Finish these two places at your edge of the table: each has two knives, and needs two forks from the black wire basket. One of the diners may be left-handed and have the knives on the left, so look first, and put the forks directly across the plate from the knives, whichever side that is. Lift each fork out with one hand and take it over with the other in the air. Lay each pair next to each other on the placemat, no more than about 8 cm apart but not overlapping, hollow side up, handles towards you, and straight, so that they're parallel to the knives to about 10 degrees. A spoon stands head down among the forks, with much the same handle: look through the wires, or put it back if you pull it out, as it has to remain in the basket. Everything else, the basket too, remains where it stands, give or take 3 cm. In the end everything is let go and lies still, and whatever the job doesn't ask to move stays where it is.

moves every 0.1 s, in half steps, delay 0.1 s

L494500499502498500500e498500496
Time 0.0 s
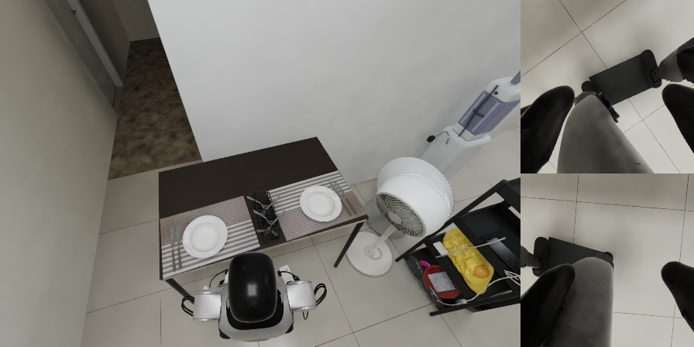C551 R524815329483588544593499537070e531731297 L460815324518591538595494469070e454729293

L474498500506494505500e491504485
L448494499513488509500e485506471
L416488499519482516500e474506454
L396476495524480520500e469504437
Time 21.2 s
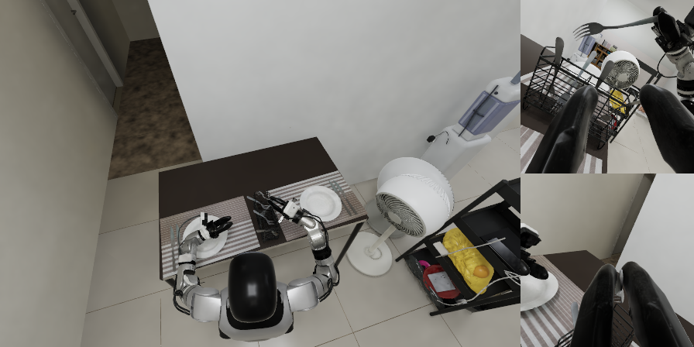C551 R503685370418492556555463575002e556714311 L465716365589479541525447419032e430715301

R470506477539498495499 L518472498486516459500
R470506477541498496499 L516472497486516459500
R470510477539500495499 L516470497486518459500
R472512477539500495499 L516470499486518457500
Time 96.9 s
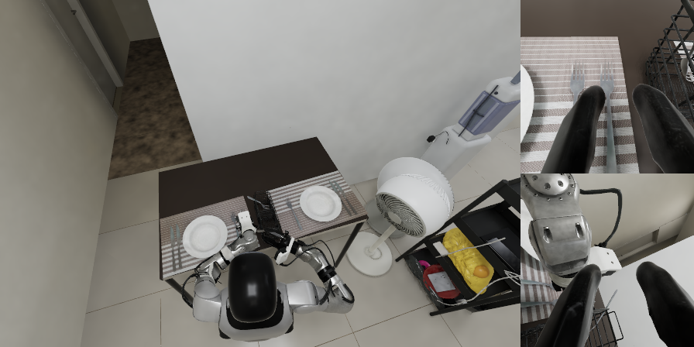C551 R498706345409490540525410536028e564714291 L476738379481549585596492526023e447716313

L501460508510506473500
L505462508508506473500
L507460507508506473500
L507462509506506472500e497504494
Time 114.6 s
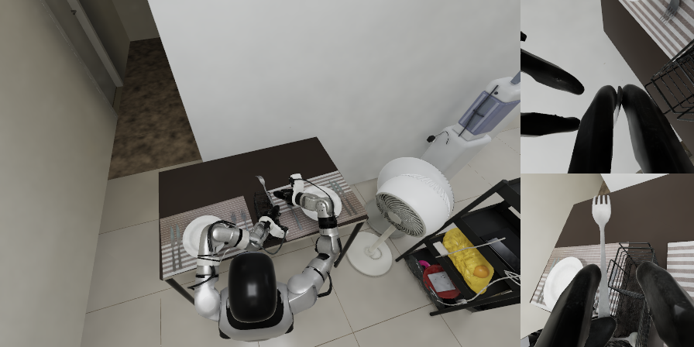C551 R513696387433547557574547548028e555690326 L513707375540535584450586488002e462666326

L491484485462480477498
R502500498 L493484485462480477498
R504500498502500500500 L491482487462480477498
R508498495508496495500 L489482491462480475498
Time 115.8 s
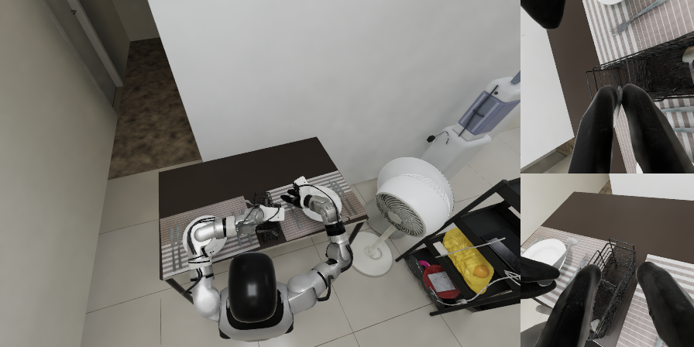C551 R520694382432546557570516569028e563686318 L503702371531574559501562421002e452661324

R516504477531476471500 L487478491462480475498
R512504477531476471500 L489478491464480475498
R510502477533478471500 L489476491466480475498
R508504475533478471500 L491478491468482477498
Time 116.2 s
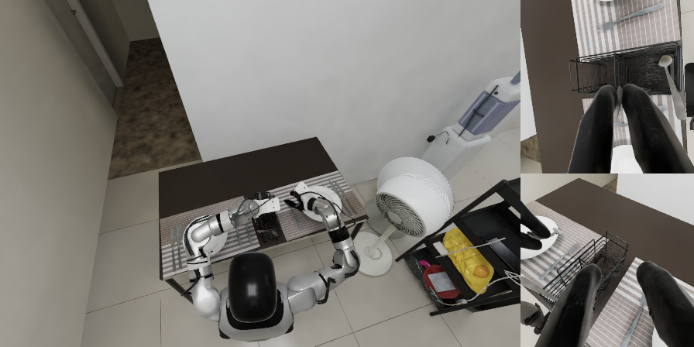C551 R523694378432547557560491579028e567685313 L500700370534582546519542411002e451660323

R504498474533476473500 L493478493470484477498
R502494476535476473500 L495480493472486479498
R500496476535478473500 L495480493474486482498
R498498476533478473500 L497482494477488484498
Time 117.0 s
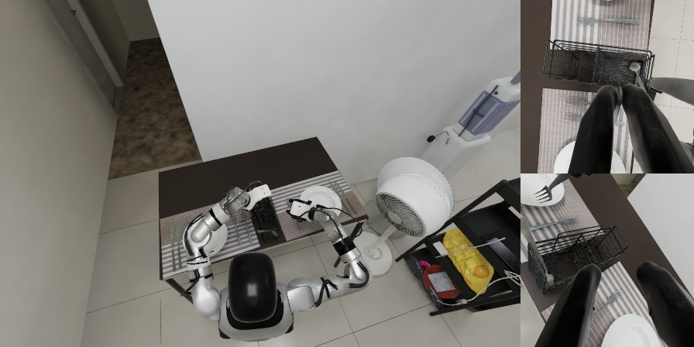C551 R523695369432548556530448580028e571682303 L496696368543586528541510409002e451659323

R488500479535478473500 L500490496489494491498
R484500478535478473500 L498490496489494491498
R484502478533478471500 L498490496489494491498
R480502478533478471500 L503492494491498493498
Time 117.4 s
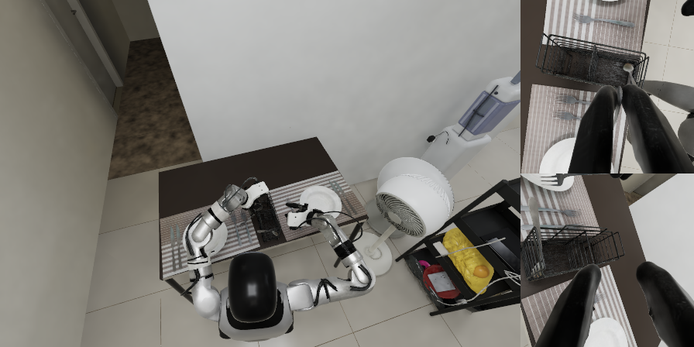C551 R520696365432547556507428569028e572679299 L495695368546586523546499411002e452659323

R480504480533478471500 L505494494494498495498
R479508482533478473500 L504494496
R479510482533480473500 L504494496
R479512484531480473500 L506494497
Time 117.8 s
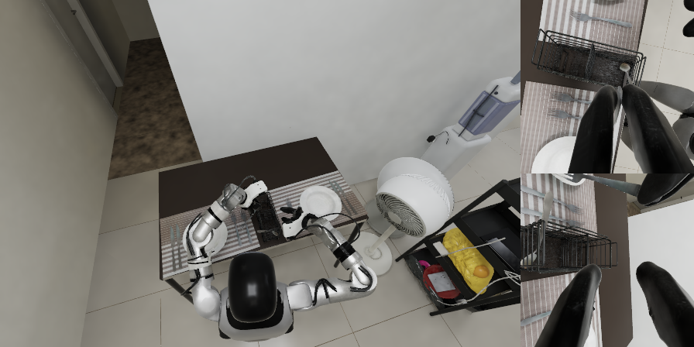C551 R515696361431547556485416553028e572677298 L494695368547586521548496412002e452659323

R477512484531480471500e502508502 L506494497
R475514486529480472500 L506496497
R479522488527484472500 L504496498
R481522490525484472500
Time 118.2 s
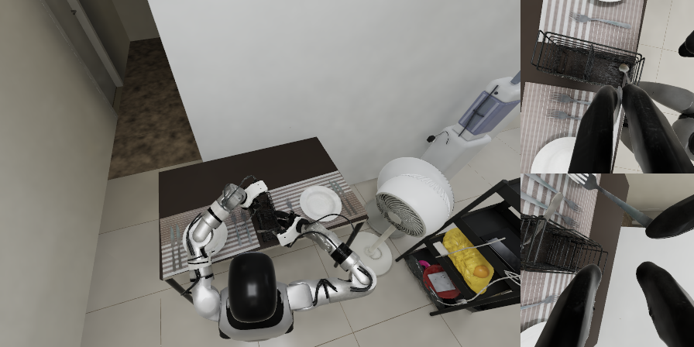C551 R510696357430546555466411531028e572679298 L495694368547586521548495412002e452659323

R481524490525484472500
R479524492524484474500
R478526494524486474500
R478524496522486474500
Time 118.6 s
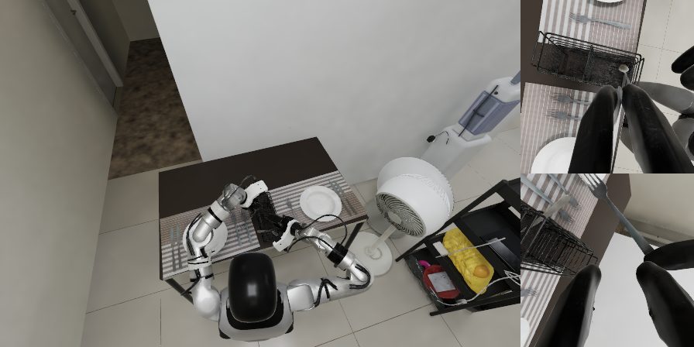C551 R504698355430546555451413510028e571682301 L495694368547585521548495412002e452659323

R480526496522486474500
R490524499514492481500
R490524499512494481500
R488518501514492483500
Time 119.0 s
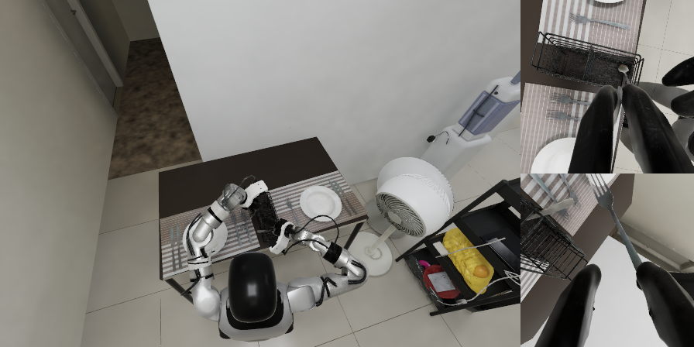C551 R500699354431546555441419494028e570685305 L495694368548585521547495412002e452659323

R488516501511492485500
R492518503511494485500
R490518503511494485500
R488518503511492485500
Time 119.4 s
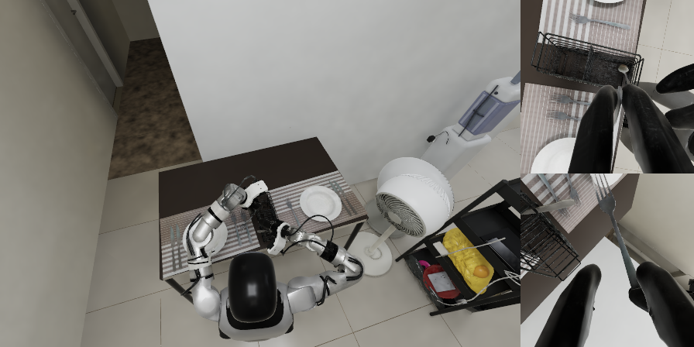C551 R497701354431547556435426482028e569687309 L495694368548585521547495412002e452659323

R490518503511494485500
R498516504505498490500
R498514504505498490500
R496512504507496491500
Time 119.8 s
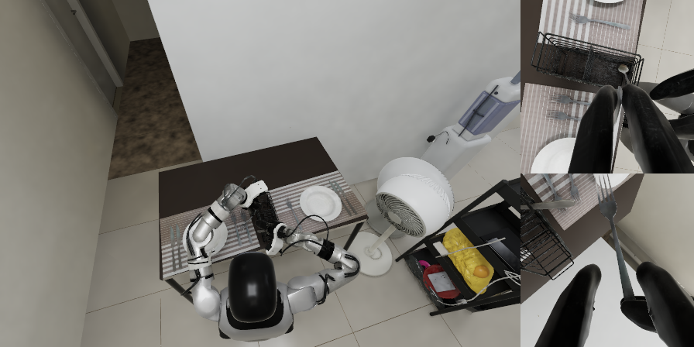C551 R495702354432547556432432474028e567689311 L495694368548585521547495412002e452659323

R493512505507496491500
R495514506507498491500
R495512506505498492500
R497512506505498492500
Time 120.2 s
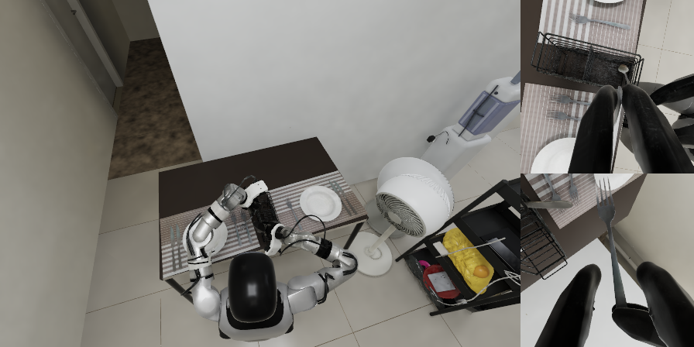C551 R492702354431547555430437466028e566690314 L495694368548585521547495412002e452659323

R499510506503500494500
R501510506503500494500
R499510506503500494500
R499510506e493514505
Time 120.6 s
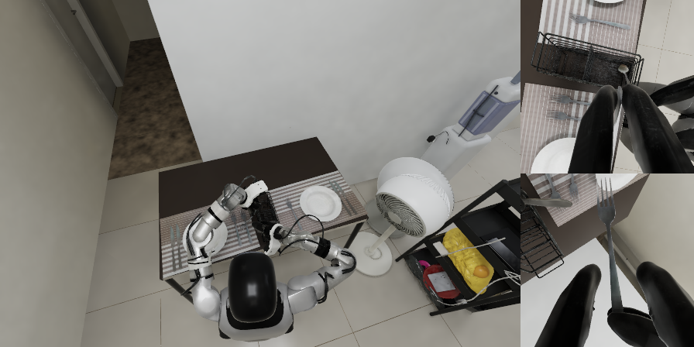C551 R492703354431547555429440463028e565690315 L495694368548585521547495412002e452659323

R499510506503500494500e493516507
R499508508505500494500
R503508508505502494500
R501508508504500496500
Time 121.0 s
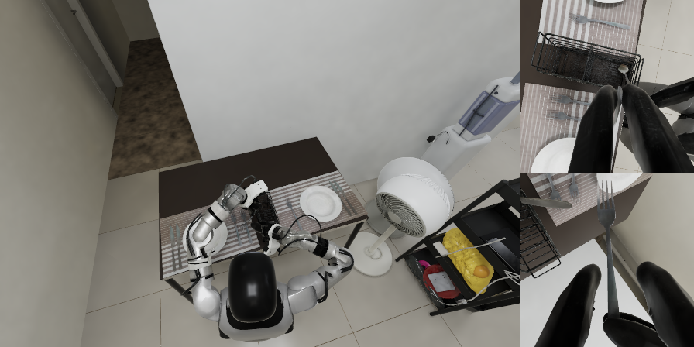C551 R490703354431548555428443459028e564692316 L495694368548585521547495412002e452659323

R499508506503500494500
R497508506
R499508506502500496500
R501512506502500496500
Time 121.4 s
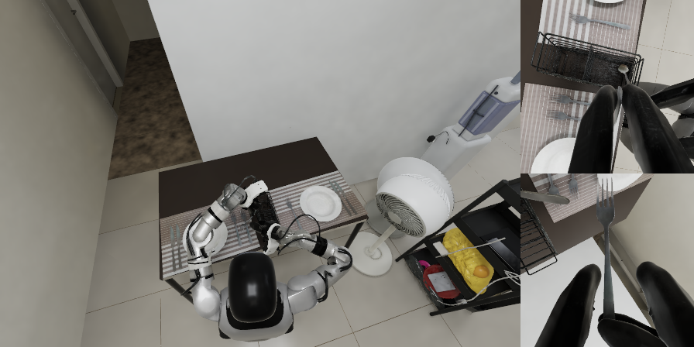C551 R489703354431547555428446457028e563692317 L495694368548585521547495412002e452659323

R499510506
R500510504
R502508504
R504506504
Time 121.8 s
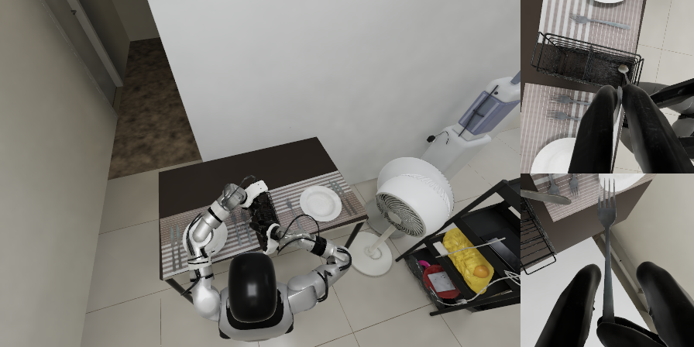C551 R489704355431547555428448455028e563693318 L495694368548585521547495412002e452659323

R504506504
R504506504
R502504502
R502504502
R502504500
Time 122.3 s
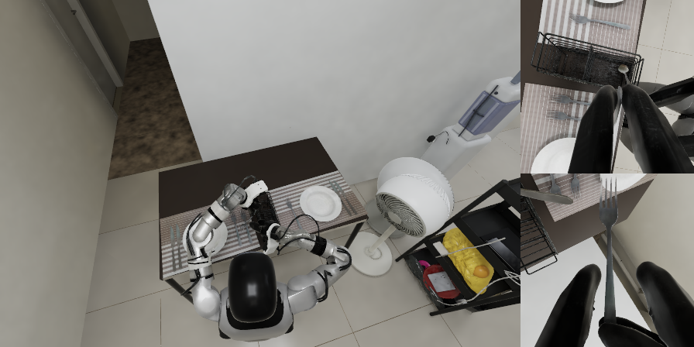C551 R489704355432548556427448455028e563693318 L495694368548585521547495412002e452659323

hold
hold
hold
hold
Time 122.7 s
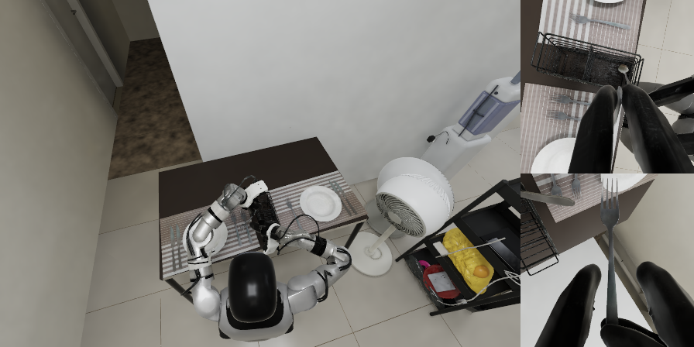C551 R489705355432548556427447456028e563693318 L495694368548585521547495412002e452659323

R498502504
R495504508
R493506511500500498500
R491506513
R489506513
R489506513500500498500
